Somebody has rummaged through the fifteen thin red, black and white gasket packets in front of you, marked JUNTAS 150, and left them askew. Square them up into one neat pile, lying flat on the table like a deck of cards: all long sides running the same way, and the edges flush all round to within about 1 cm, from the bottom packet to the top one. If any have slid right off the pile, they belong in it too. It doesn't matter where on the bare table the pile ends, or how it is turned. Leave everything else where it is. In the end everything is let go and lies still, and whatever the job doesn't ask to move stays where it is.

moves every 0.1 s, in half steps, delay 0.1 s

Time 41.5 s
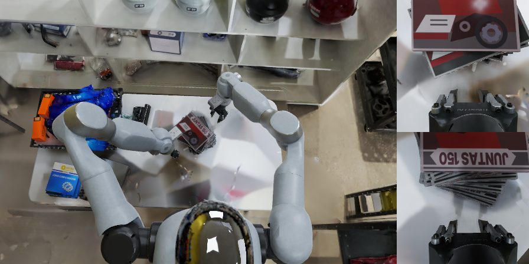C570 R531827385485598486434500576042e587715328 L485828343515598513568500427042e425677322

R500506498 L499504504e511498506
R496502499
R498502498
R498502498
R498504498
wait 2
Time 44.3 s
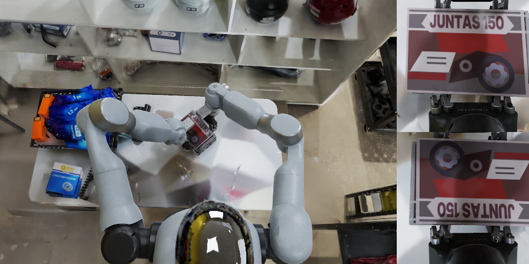C570 R519829375486598488434500575075e588718328 L497830355513598514568501427075e439680328

R473508476495498505513 L523496520505500497513
R475504478495496505508 L523492522505500495508
R475502478495496503500 L523490520505500495500
R486500488498498502500 L513494510503500496500
R496500497500500500500 L504498501500502498500
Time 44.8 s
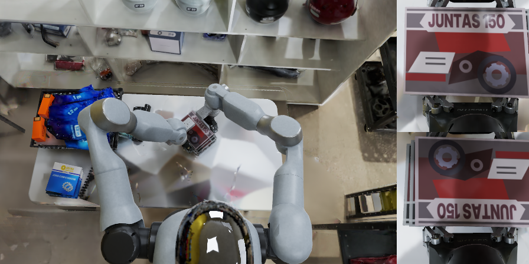C570 R519830374485598487434500575087e588719327 L498831355513598513568501427087e439680328

R504486503500500500489 L497484493500502498489
R509470509500500500489 L490470488500500500489
R509450507500500500479 L489452490500500500479
R507438505500500502484 L494444489500500500484
R493452495500500502485 L506456501500500500485
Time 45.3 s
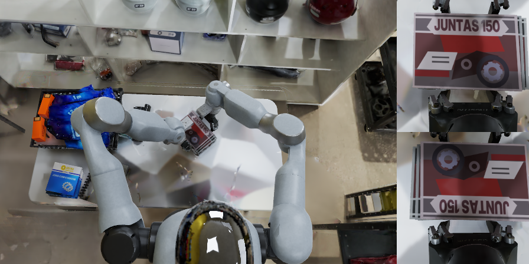C570 R520822375485598487434500575066e590716328 L496822354514598514568501427066e437675327

R484472487500500502492 L517476509500502500492
R483490481 L516490513e522486501
R486496486498498502500 L514492514502500498500e520488501
R484498487498498502512 L515494519505500497512
R482500485497496504512 L515494519505500497512
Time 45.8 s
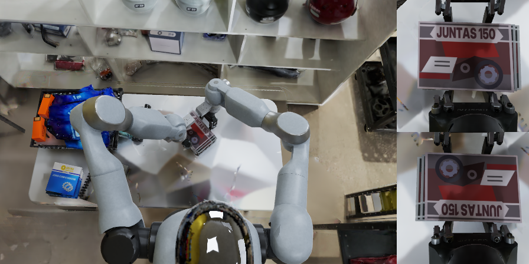C570 R519819374485598487435500576060e591714328 L497820354513598513568501426060e438671326

R482502485497496504518 L515496519505500497519
R482504485495498503512 L516496517505500497512
R489502490498498502508 L509498509503500496508
R496500497498500500500 L502500502502500498500
R507498505 L493498493
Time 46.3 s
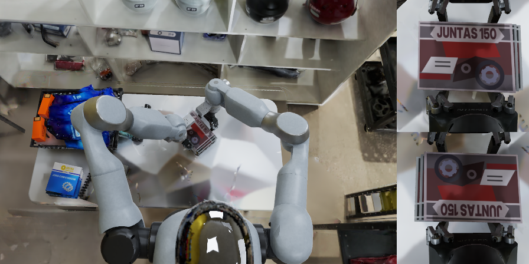C570 R519820374485598487434500575079e591714328 L498820355513598513568501427079e438671326

R516496515 L482498483
R528496517500506502500 L473498482500506500500
R532498515500512502500 L468500483498512502500e493484493
R550498514497522504492 L454498485498522500492e486478488
R565496514495532505492 L435500486500530500492
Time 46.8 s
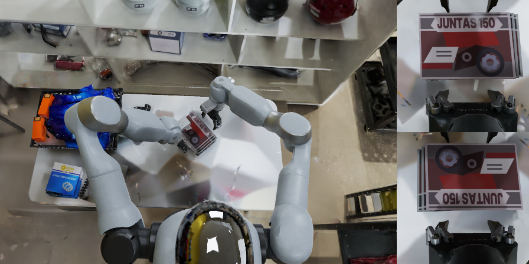C570 R525819377483598487440500580078e596714326 L491820352516598512560501420078e435668324

R551500510497522504494 L449502488500518502494
R541502494497522506500 L460502500500520502500
R539502482497530508500 L458502510500532500500
R557504474495538505500 L443504528500534500500
R548502465497538506500 L450504535500534500500
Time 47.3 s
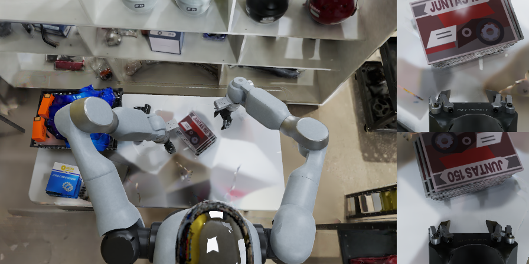C570 R538820377475596491464500593072e610715320 L479820351518598507537500407073e432666322

R535504455497536508500 L454504545502534500500
R534504451497534508500 L460504548502534500500
R525506445499536504500 L469508554502536502500
R515506442500536502500 L479510557502536502500
R504506436497534504500 L488510561502536500500
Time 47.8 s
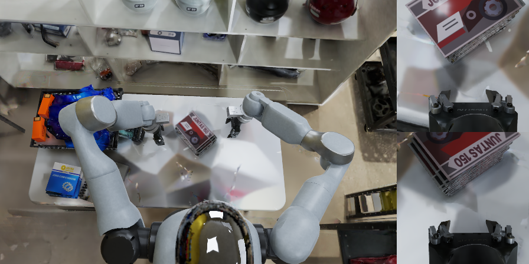C570 R546821367470595500498499600072e626716309 L471822362520598501505500400073e435669324

R502506438498536502500 L488510561502536500500e514536516
R498508437500536502500e528444488 L494510564502536500500e514542516
R490508434500534502500e512396516 L502508565502536500500
R506508438499536496500e498394524 L508508566502536500500
R504512434499536494500 L512510565502536500500
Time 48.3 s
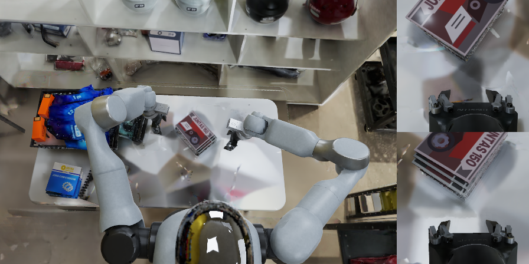C570 R544823354470595510533500594072e632709306 L470824375519598494471500404073e441678328

R485512441497532493500 L519512560502536500500e522554516
R471512439495532493500e474484526 L526512555502536500500e522558514
R465510452495530493500e467498531 L535510550502532498500
R466510458495526493500 L532510543504530501500
R474508472497520495500 L521506532504522501500
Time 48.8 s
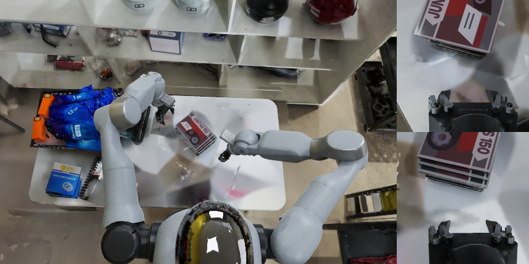C570 R540826344479597515558500581072e628703310 L476827385517598489445500417073e448689332

R471504475496516499500e470492526 L517506523502516500500e510534504
R476504482496516499500e463478531 L515506519500516500500e504536503
R484504487499512496500 L520506515500514498500
R488504488499510496500 L514504514500510500500
R486504486498508498500e468478523 L511504510500510500500
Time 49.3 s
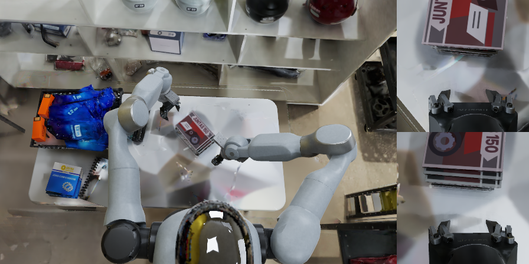C570 R535828339485598516570499571072e620703316 L480828390515598487432501427073e453697333

R489502492e466466525 L507504507500506500500
R495502495498504498500 L507504507502506500500e494520499
R493502493496510497500 L511506508500508500500e496524499
R491502494498510500500e471482516 L513506506500506498500
R492502497e478480513 L505504505
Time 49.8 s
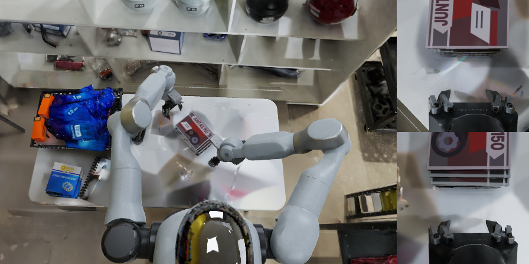C570 R531829337486598515575501566072e615700320 L483829392514598486427501432073e454701333

hold
hold
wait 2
R493500509 L507502491498500502500
R485500520 L515502482
R480500527 L526502476
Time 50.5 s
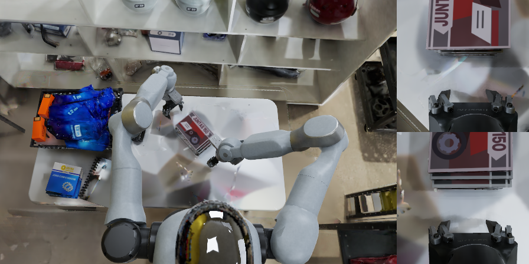C570 R530829339486598515575500566072e611697322 L484829391513598486427500432073e454701333

R477502529e460482520 L527502472
R478502527e454478519 L523504471e486490500
R483500532 L521504471e484494499
R481500529 L525502470
R479500529 L527502470
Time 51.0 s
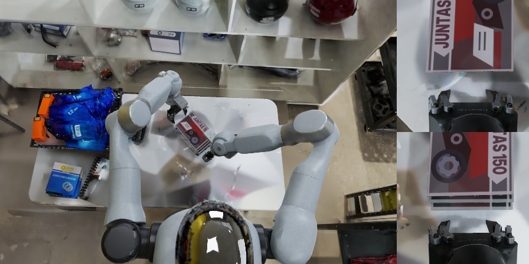C570 R525829345486598515575500566072e603695326 L490830384513598486427500432073e453698333

R477498529 L525502471498502498500
R480496527504502501500e476490508 L523502471
R480494525e477488506 L522502475496502497500
R484494526504500503500 L522500475e490506498
R485494528 L522502477e488508498
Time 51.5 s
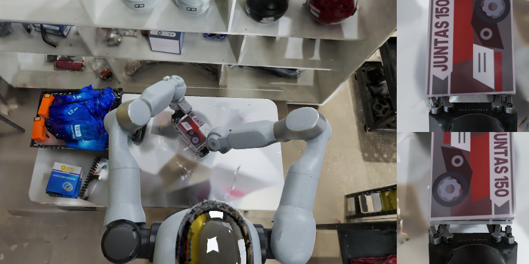C570 R520829350486598516576500566072e598694327 L494830380513598485426500433073e452696332

R485492530 L529504472495502495500
R488492526 L527506472495502495500
R488490526508502503500 L529504472495504495500
R488488526508502503500 L529504472495504495500
R488488526508502503500 L529504472493504495500
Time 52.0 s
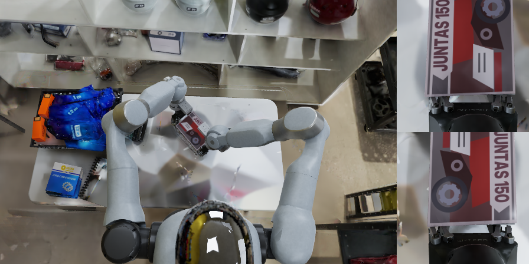C570 R520829351486598515575500566072e597694328 L494830379513598486427500432073e450696332

R496494512502500502500 L514502486496502497500
R505502495500500500500 L502500500500500500500
R512490490 L497490508
R517478484e511472496 L490478513
R512460490e509458493 L492458513
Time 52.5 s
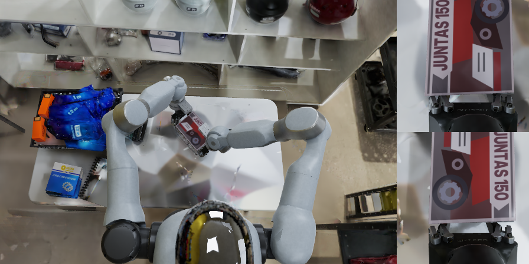C570 R521827349486598516575500566072e598693327 L493828380513598485426500433073e450695332

R505448495 L496446510
R496458510 L511460492e478478497
R487472520 L520480479e480492497
R486486522 L520496473496500497500
R487490520504500503500 L519500481
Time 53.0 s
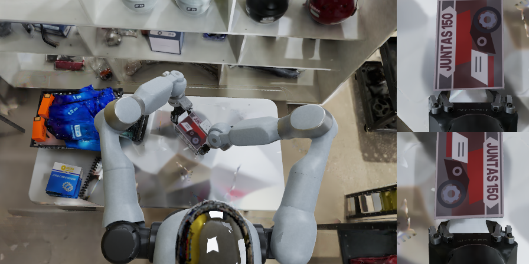C570 R521819350487598515575500566072e599686326 L494820379513598486426500432073e446691331

R490494515 L512500488
R492494513e490492502 L514500488
R497498506502500500500e490490502 L507500495
R502500498500500500500 L500500502498502498500
R510498489 L492498511
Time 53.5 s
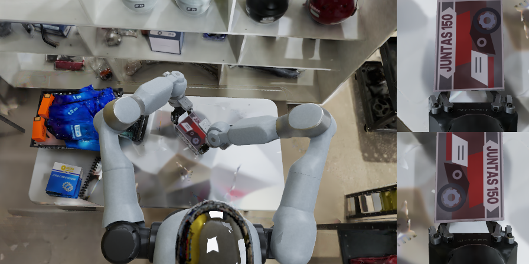C570 R520819350486598515575500566072e598685326 L494820379513598486426500432073e446691331

R515498482 L487498516
R517500482 L489498517
R514496488 L492496513
R512492490e501484496 L492494511
R511492492e498482498 L492494511
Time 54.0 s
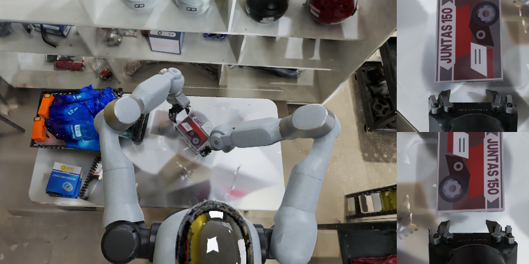C570 R523819347486598515575501566072e600684326 L491819382513598485426500433073e446692331

R512494490 L493494509
R510494487 L493494509
R510494489 L493494509
R507496495 L497496506
hold
